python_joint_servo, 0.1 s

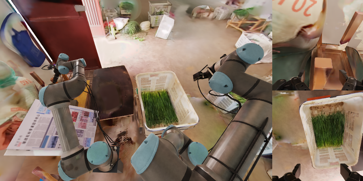R joints 45 -127 110 -95 -70 -42, 373 -335 1097, 47 0 -88, -1 100 -1, 88. L joints 114 -31 43 -107 -50 101, 663 911 792, -19 61 -77, 96 28 -2, 80. Camera -128 60 1582, 64 2 -77, 2 -100 -1
right.servo_j([0.777, -2.210, 1.928, -1.652, -1.228, -0.731])
right.gripper.move(0.088)
left.servo_j([1.998, -0.547, 0.749, -1.874, -0.878, 1.759])
left.gripper.move(0.080)

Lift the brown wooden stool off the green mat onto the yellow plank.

left.servo_j([2.004, -0.532, 0.743, -1.884, -0.878, 1.766])
left.gripper.move(0.079)
